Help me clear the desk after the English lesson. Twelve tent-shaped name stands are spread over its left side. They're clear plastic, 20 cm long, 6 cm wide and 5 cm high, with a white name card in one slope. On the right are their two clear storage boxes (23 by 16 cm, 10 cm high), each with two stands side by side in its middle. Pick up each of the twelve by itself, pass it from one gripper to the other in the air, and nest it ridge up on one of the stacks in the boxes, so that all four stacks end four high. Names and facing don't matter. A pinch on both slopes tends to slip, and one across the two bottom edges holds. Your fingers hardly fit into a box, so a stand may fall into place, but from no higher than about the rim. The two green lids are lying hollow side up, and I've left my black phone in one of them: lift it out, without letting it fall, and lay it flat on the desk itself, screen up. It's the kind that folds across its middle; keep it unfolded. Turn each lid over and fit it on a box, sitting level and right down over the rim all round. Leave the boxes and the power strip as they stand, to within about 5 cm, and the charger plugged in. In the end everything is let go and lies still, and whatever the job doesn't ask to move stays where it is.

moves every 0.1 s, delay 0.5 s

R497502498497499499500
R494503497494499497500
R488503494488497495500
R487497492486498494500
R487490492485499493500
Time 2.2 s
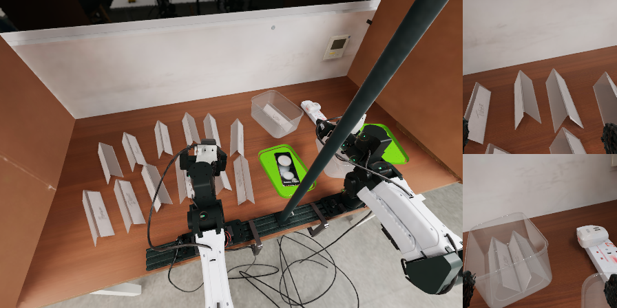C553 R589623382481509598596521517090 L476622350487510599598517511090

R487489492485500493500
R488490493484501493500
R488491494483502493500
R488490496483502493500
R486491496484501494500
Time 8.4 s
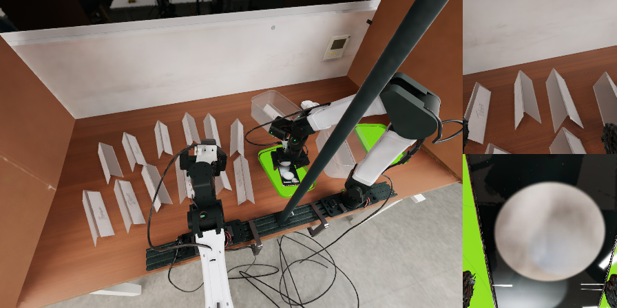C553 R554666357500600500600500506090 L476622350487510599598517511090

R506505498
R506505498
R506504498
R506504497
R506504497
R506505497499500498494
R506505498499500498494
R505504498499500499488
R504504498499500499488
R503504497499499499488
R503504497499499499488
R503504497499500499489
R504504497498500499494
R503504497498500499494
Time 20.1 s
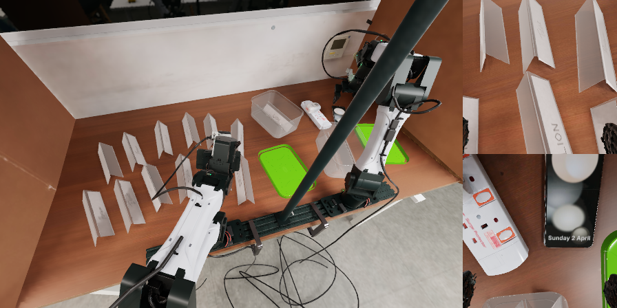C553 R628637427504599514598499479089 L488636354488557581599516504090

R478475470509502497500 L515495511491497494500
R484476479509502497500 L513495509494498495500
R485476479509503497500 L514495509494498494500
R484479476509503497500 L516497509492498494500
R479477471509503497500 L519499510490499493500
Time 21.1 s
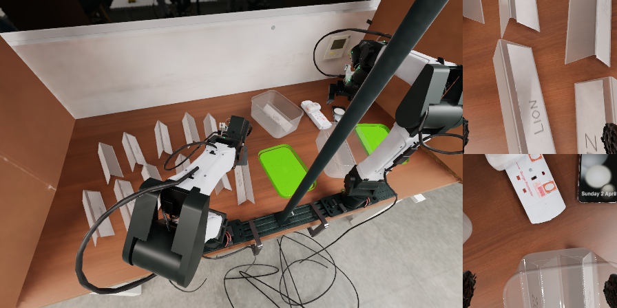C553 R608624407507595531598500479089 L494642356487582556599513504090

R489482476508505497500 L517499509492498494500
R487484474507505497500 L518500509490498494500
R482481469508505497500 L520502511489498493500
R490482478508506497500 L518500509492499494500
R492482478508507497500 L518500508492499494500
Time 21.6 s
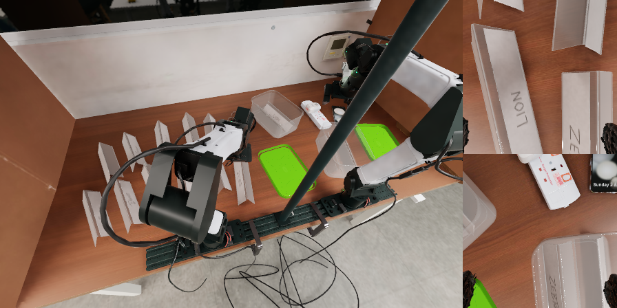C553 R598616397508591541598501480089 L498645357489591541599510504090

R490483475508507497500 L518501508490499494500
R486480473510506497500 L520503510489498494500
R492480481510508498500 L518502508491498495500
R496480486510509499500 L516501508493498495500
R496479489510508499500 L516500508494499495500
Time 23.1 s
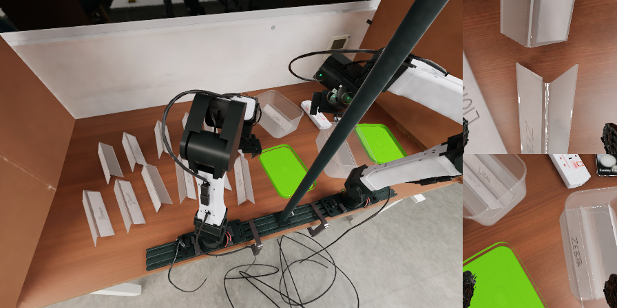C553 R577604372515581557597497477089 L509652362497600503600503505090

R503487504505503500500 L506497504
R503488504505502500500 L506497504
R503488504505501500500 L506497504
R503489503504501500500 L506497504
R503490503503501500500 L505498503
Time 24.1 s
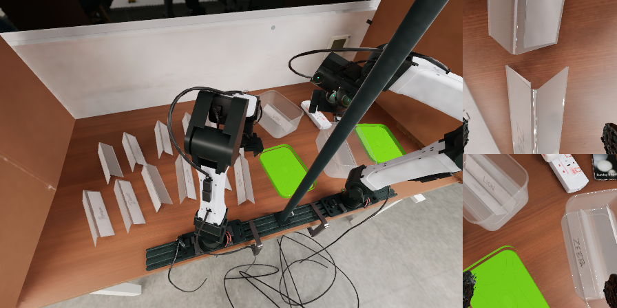C553 R576601371517578560597499474090 L511652363499600500600501506090

hold
L498501492
L497502485
L496513480
L495523479
L496529486
L496532489
L497527492
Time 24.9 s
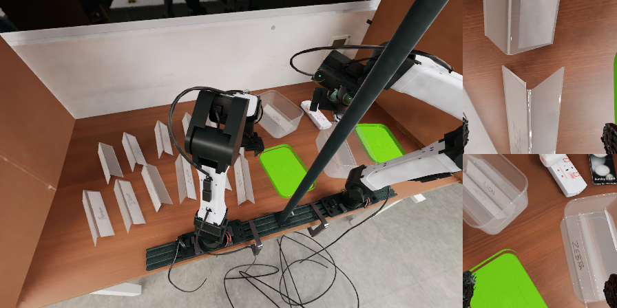C553 R576600371517577561597499474090 L512652363499600499600501506090

L496525490
L496522490497500502500
L496519491497500502500
L496514491498500501495
L495510491498500501495
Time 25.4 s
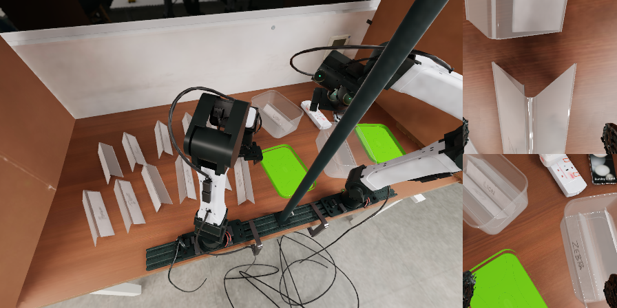C553 R576600371517577561597499474090 L511661359500600501600500506090

L495507492499500501494
L496507493499500501494
L496507493499500501494
L496507492499500501494
L496505493499500501494
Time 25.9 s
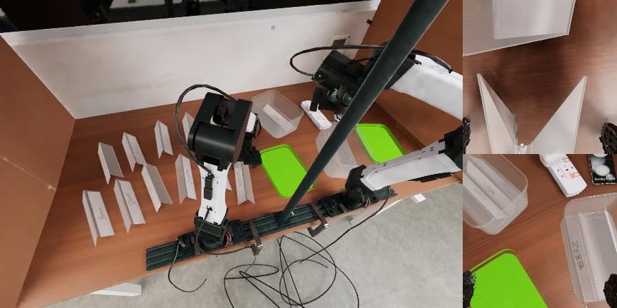C553 R576600371517577561597499474090 L511667358500600500600500506086

L496505493498500501494
L496505493498500501494
L496505494498500501494
L496504494498500501494
L497505494498500501494
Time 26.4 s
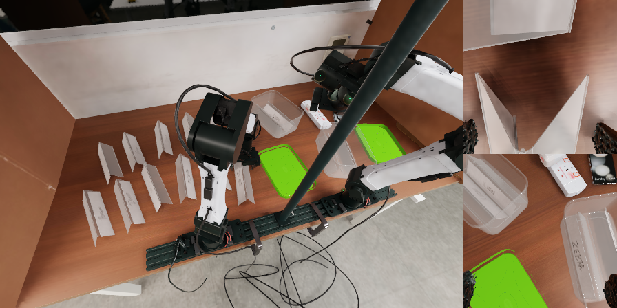C553 R576600371517577561597500474090 L511667358500600500600500506076

L497505494497500501494
L497504494497500501494
L497504494497500501494
L497504495498500501494
L497504495498500501495
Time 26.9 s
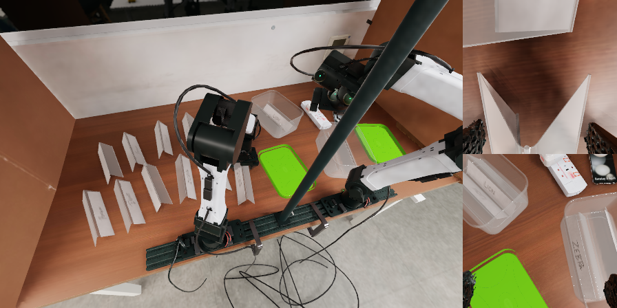C553 R576600371517577561597500474090 L511667358500600501600500506065

L497504495497500501495
R497504498500497499495 L497497495497500501507
R494508496500494499495 L497490495
R489516492499488499495 L498476497498498501500
R484525489497483498500 L499461501500495500500
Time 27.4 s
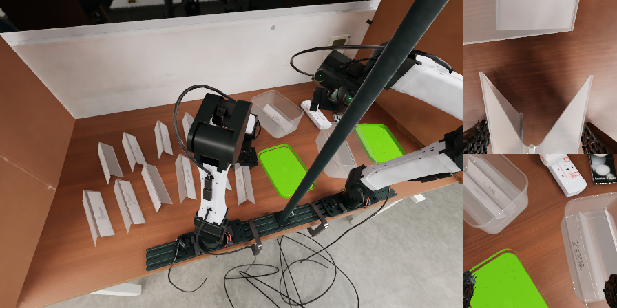C553 R576600371517577561597500474090 L511667358500600501600500506061

R481530486496479497500 L503450511505488499500
R479533484495477496500 L508442523511483497500
R479534483495475495500 L508443528512478497500
R479535483495475495500 L506447527510476498500
R479535482495474495500 L503453531510475498500
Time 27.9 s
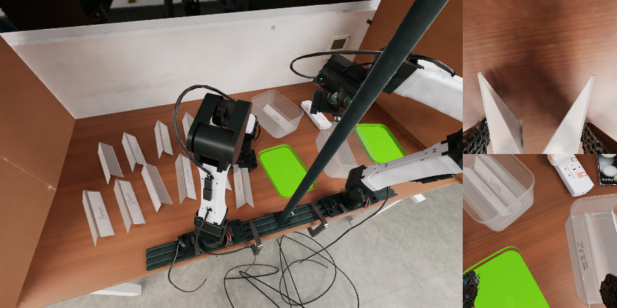C553 R574602370512577563598501480084 L509666353497600492600504507061

R479535482495474495500 L501457536510475498500
R479535481495474495500 L498464541509474498500
R479535481495473495500 L494470544507474498500
R479535480495473496500 L493477545505474499500
R479536480495473496500 L493478546505474499500
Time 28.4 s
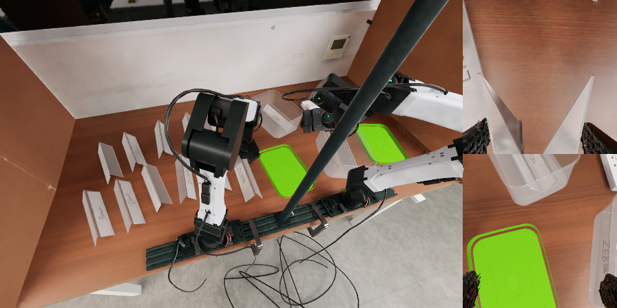C553 R566613364495579561600499509083 L509652355496600491596506526061

R478534482495473495500 L493478547505474499500
R477533485494472495500 L492477547505474499500
R484525489495479495500 L494481535506481499500
R485524493495480495500 L494481532506483499500
R484520500496483496500 L494480530505484499500
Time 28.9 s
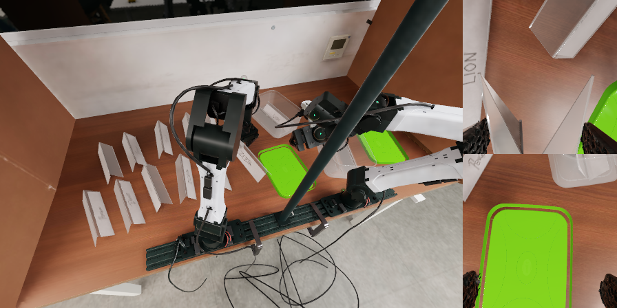C553 R558624358478582553592498540083 L508644367498600494584505554061

R484520502496483496500 L493481533506484499500
R490518499496487496500 L494484525505487499500
R491515499496488497500 L496485517505491499500
R491513501497490498500 L497485512505495499500
R491513503497491498500 L497486510505496499500
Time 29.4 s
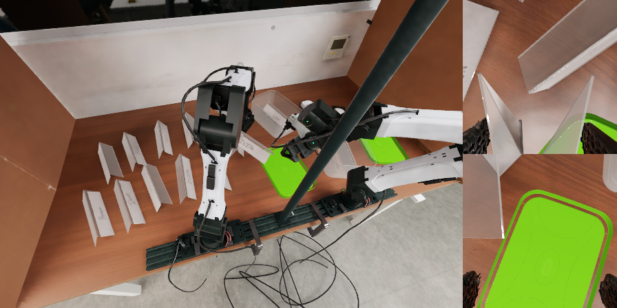C553 R550632355466584543577499564083 L506641380498600494568506573061

R491511503497491499500 L498486510504497498500
R491509503497492499500 L498486510504497498500
R490507503497492500500 L497486510505498499500
R489505503498492500500 L498489508504498499500
R489502503498494501500 L499493504
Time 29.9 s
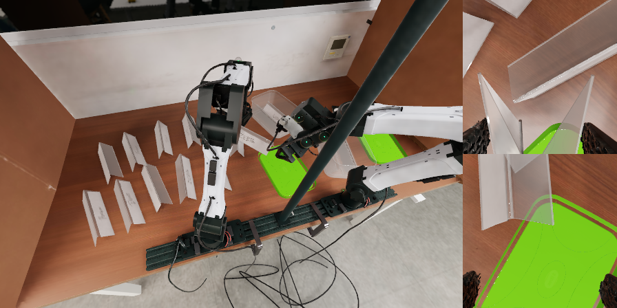C553 R546635356463586536567498574083 L505640385498600495560505580061

R490500503499496502500 L500494503
R491498503499498503500 L500496501
R493497503499499503500 L500497500
R494498503 L500498500
R494498503
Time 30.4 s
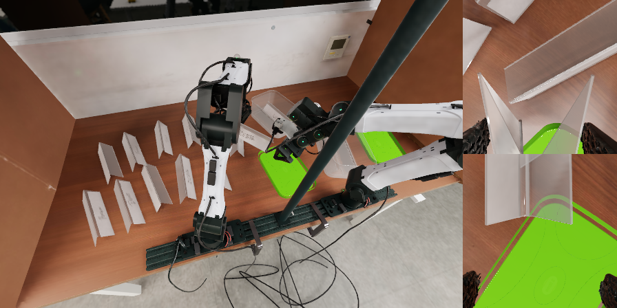C553 R545639357463588531560498580083 L505638387499600498559503581061

R494498503
R495498502
R496498501
R498499501
hold
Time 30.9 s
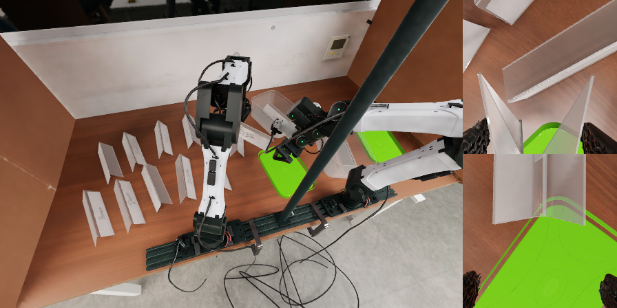C553 R544639357462588529559498581083 L505637387499600498558502581061

hold
hold
hold
R495502504
R489503508
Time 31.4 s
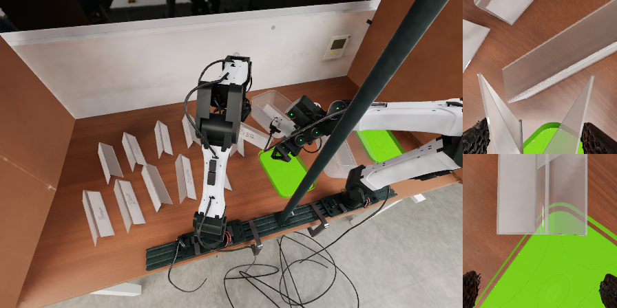C553 R542638358460587528558500581083 L505637387499600498558502581061

R481504514500500499495
R476504518500500499495
R472503521
R472502521
R476501517
R480500513
R489500507500500500495
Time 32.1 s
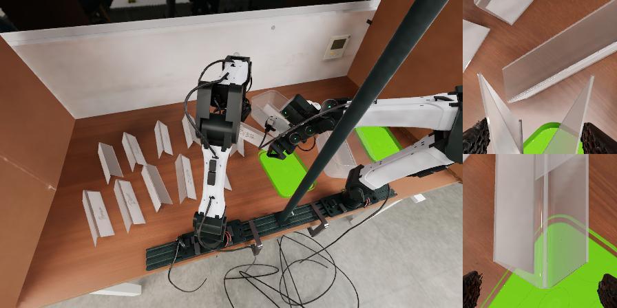C553 R537639362460587529558500581080 L505637387499600498558502581061

R496500503500500500495
R500501500500500500494
R500501500500500500494
R500501500500500500494
R501501499500500499494
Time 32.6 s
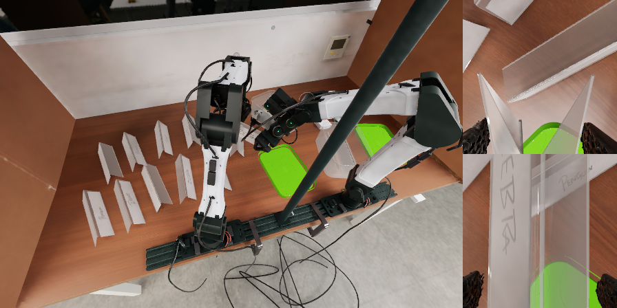C553 R527640369461587529559500581078 L505637387499600498558502581061

R501501499500500499494
R501501500500500499494
R501501500500500499494
R501501500500500499494
R501501500500500499495
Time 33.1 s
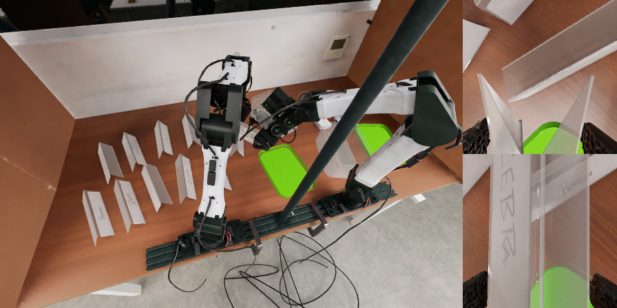C553 R526640370460587529559500581067 L505636387499600499558502581061

R500501499500500500495
R500501499500500500507 L500500500500500500516
L500500500500500500516
L500500500500500500509
hold
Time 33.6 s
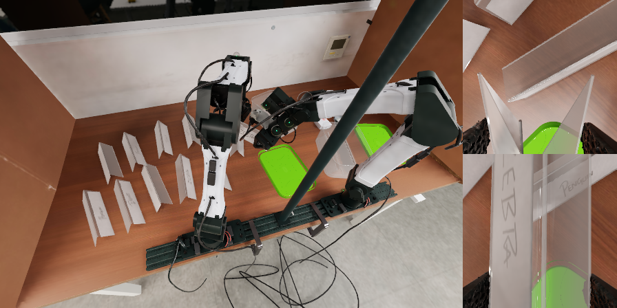C553 R526640370460587529558500581061 L505636387499600499558501581061

hold
hold
R508499494 L495501503
R515499490 L490501507
R528498482 L481502511500502500500
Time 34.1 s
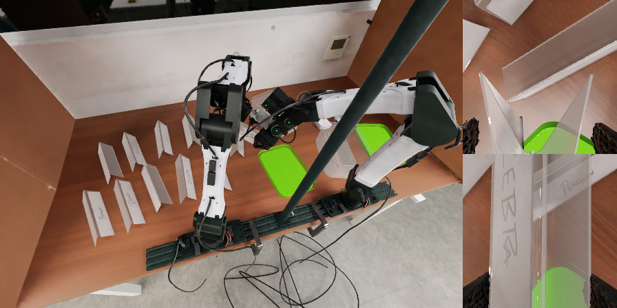C553 R526640370460587529558500581061 L505636387499600499558501581076

R536495477 L476503515500503500500
R536494477 L477508514499505501500
R534496496500503501500 L482516505497509501500
R533499514500506500500 L486524496496514501500
R532502522499506499500 L488527490495515501500
R528503525499505499500 L489525485496516501500
R522502528499504500500 L490516485498516500500
R519501533499504500500 L491511485500516500500
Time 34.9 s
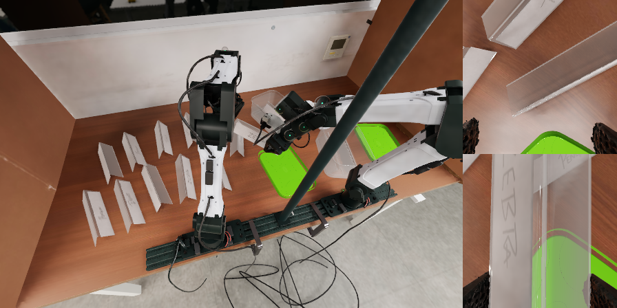C553 R536638364460587529559500581061 L496633391500600502558498581076

R510501523 L494507490500512500500
R506496526501502502500 L494510489500513500500
R506493532501503503500 L493513488500514500500
R510493541502505503500 L491515484499515501500
R506494530502503502500 L494511489499511501500
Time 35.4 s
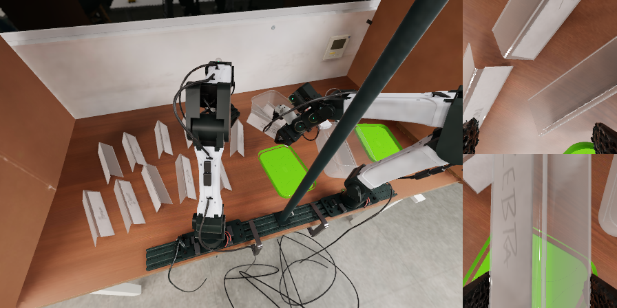C553 R548639375465588534568499573061 L492641387500600498570502571076

R506494529501502502500 L494511489499512501500
R507493534501503503500 L493513488500513500500
R512493542501505503500 L491515484499515500500
R507495528501503502500 L493511488499511500500
R506494529502503502500 L494511489499512501500
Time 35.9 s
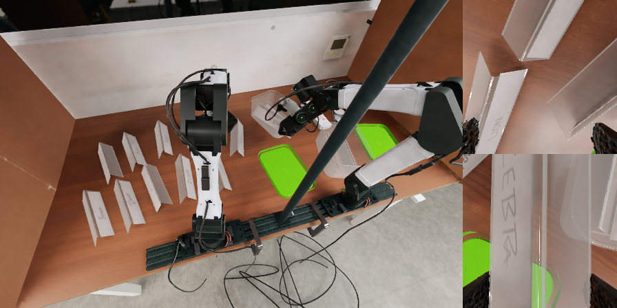C553 R554640388469588535574499567061 L489644382500600499580501560076

R508494533502504502500 L493513488500513501500
R512494540502505502500 L491514485499514501500
R509495531501504502500 L493512488499511500500
R506495526501502502500 L494511491499511500500
R504495522501502503500 L495510491499510500500
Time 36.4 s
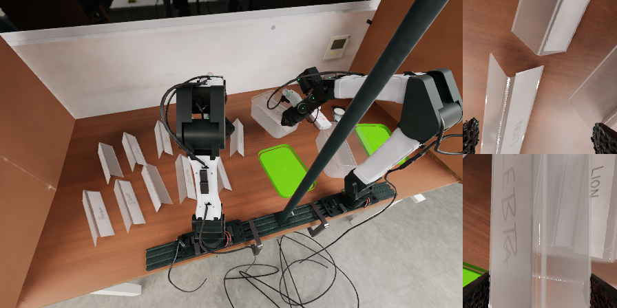C553 R559640400472589537579499562061 L486647377500600499588501548076

R505496521501502502500 L495510491499509501500
R505497518501502502500 L496509492499508501500
R504496516 L497508494500507501500
R503496514500501502500 L497508495500505500500
R502495513 L497508495499505500500
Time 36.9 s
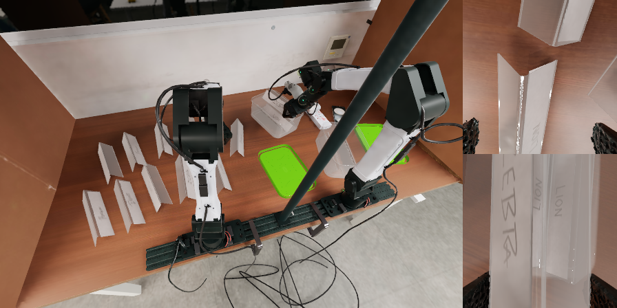C553 R563640412474588540583499556061 L483650373500600499593500537076

R502496511500501502500 L497508495499504501500
R503497510 L497508495499504501500
R503497509500501502500 L497508495499504501500
R502498507 L497506496500503500500
R500498504 L498506497
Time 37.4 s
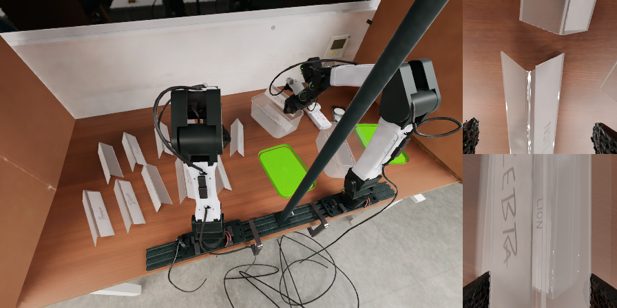C553 R565640419475588541584499554061 L482651371500600499596500529076

R499497503 L499505497
R499497503 L500506498
R499497503 L500506498
R499497502 L500505498
R500498502 L500503499
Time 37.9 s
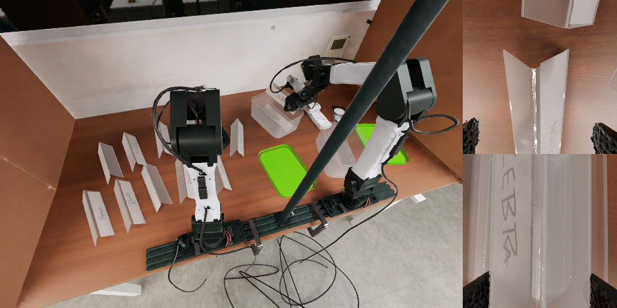C553 R566639421476588542585499552061 L482652369500600499597500526076

L500503499
L500502500
hold
hold
hold
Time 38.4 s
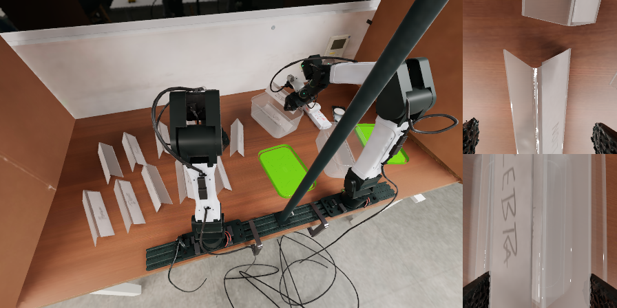C553 R566639422475587542585500552061 L481653369500600499597500525076

R500503500498501498500 L500505499
R500506500495501497500 L500509499
R500510501493502494500 L501517497499499500500
R500513502491502493500 L501523496
R500514502491503492500 L501528495497498500500
R499514502491503491500 L502531493496497500500
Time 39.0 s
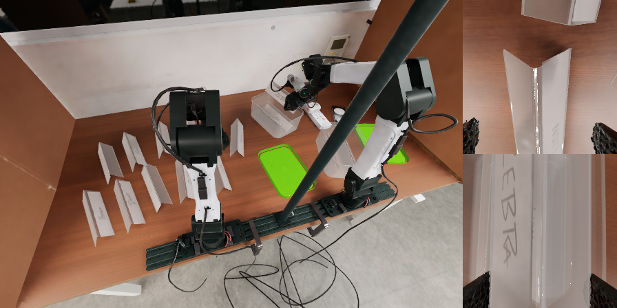C553 R566639422474587541585501552061 L481653369500600499597500525076

R498514502490503491500 L502528493496497500500
R496514502491503491500 L502522493496497500500
R497514502493503492500 L501517496497497500500
R497512501495503493500 L501516496497498500500
R497511501498502495500 L501515496497498500500
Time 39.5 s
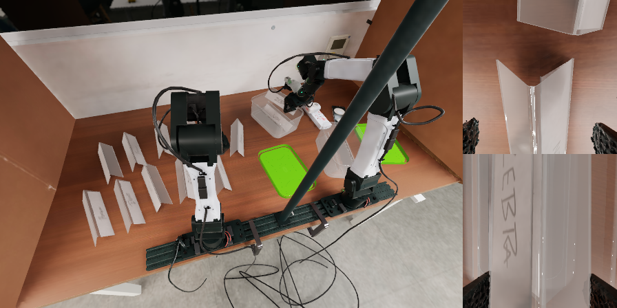C553 R567643422480594528586503551061 L482659369500600502597499525076

R497511501500501496500 L501514496497498500500
R497508500500501497514 L501511496497498500495
R497506500501501498511 L501509496497498500495
R497504500501501498505 L501508497498498500494
R497504500 L501508497498499500494
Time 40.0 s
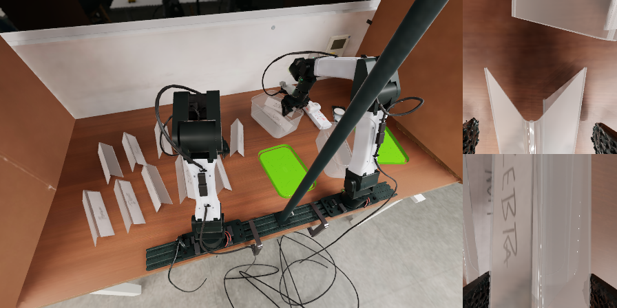C553 R567649423488598516587502549061 L482665369500600501596499526076

R498504499 L501507496497499500494
R498504499 L501505497497499500494
R498504499 L501505497498499500494
R499504498 L502505497498499500494
R500504498 L501505497498499500494
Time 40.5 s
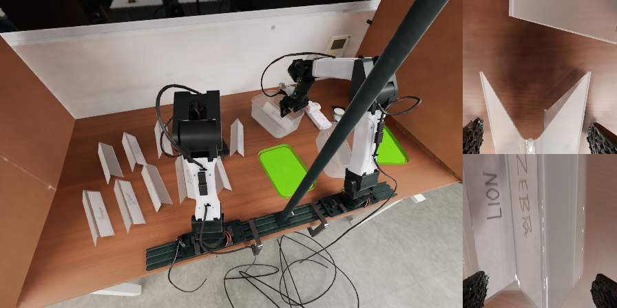C553 R566650423489598515587502549072 L482667368500600500596500527069

R501504498 L501505497498499500495
R501503498 L500505497498499500495
R500493497 L500496497498499500507
R500484497 L500488497
R500463497 L501473499499496500500
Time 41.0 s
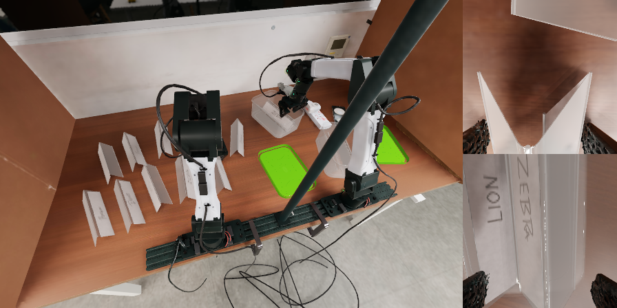C553 R566650424491598517588500548072 L481667368500600500596500528061

R497442501 L500458504501493500500
R493447491506495503511 L500451514506489501500
R490461478508492505511 L500449520510486501500
R490471463507489506506 L500450518510484501500
R489477458507488507500 L503454517509484501500
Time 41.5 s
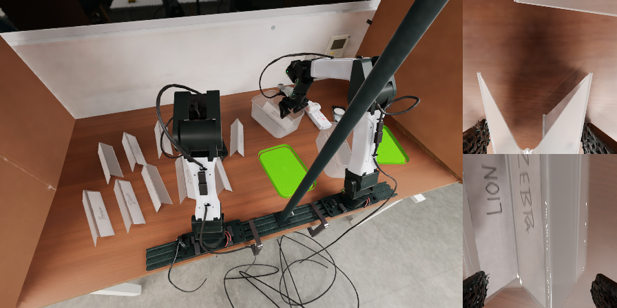C553 R566650421493599513588500548072 L482667366500600496596501529061

R489482456507487507500 L505457518509484501500
R488487454506486508500 L508459519509484501500
R491488466504489506500 L508465516509488501500
R490489466504489507500 L511467518509488501500
R489490464505488507500 L514468518508487501500
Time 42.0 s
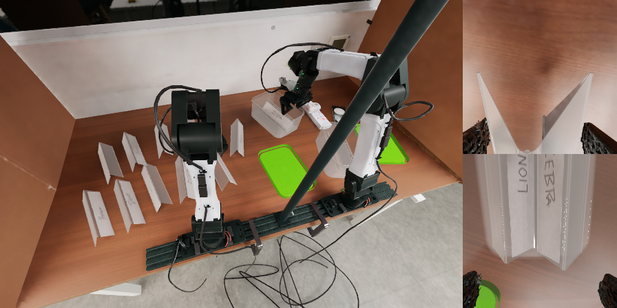C553 R564638414491598516585500553082 L481656365500600491590504542061

R488491454505486508500 L517467521508485501500
R490489467505489507500 L513473517507488500500
R490490467505489507500 L514478517506488500500
R490492464505488507500 L518482518504487500500
R489493454504487507500 L523481521504486500500
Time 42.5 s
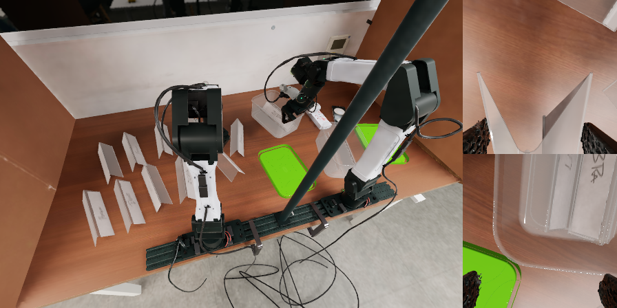C553 R561637399483597520577501563082 L483649368500600492581505558061

R491491467504490507500 L518483517504488500500
R490492468504490507500 L517483517504487500500
R490495465504489507500 L518482517504487500500
R490496460503489507500 L520482519504487500500
R492494467503491507500 L518482516504488500500
